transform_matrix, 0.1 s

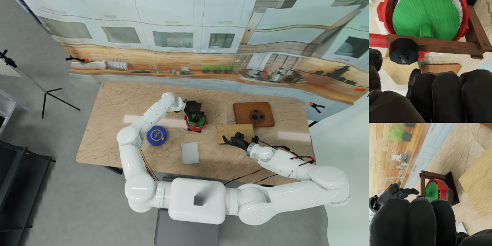R 402 -233 234, 82 -9 -56, -12 -99 -1, 89, tips -67 -87 182, -54 -211 202, -24 -119 108, -11 -113 98, 0 -120 88. L 506 11 191, -34 -17 -93, 62 -78 -8, 47, tips -55 122 202, -42 176 198, -32 128 106, -16 126 95, -5 130 83. Camera -38 54 1332, 40 2 -92, 9 -100 1
right matrix: 0.560 -0.116 0.820 0.402 -0.070 -0.993 -0.093 -0.233 0.825 -0.005 -0.564 0.234; gripper: 0.089; thumb: -0.067 -0.087 0.182; index: -0.054 -0.211 0.202; middle: -0.024 -0.119 0.108; ring: -0.011 -0.113 0.098; little: 0.000 -0.120 0.088
left matrix: 0.709 0.620 -0.337 0.506 0.600 -0.781 -0.175 0.011 -0.371 -0.078 -0.925 0.191; gripper: 0.047; thumb: -0.055 0.122 0.202; index: -0.042 0.176 0.198; middle: -0.032 0.128 0.106; ring: -0.016 0.126 0.095; little: -0.005 0.130 0.083

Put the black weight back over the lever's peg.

right matrix: 0.560 -0.116 0.820 0.402 -0.070 -0.993 -0.093 -0.233 0.826 -0.005 -0.564 0.234; gripper: 0.091; thumb: -0.067 -0.087 0.183
left matrix: 0.711 0.622 -0.328 0.502 0.602 -0.779 -0.175 0.024 -0.365 -0.074 -0.928 0.226; gripper: 0.058; thumb: -0.059 0.119 0.202; index: -0.046 0.180 0.198
